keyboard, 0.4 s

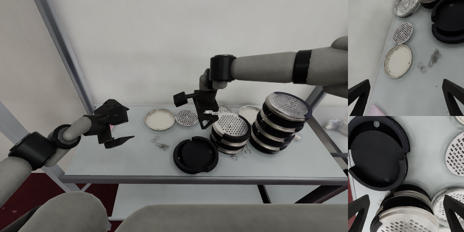R 113 456 448, -4 100 -1, -9 0 100, 89. L -140 415 377, 64 53 56, 24 55 -80, 89. Base. Camera 618, 2 71 71, 100 -2 0

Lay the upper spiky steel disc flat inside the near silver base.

B 18 6 -0.1
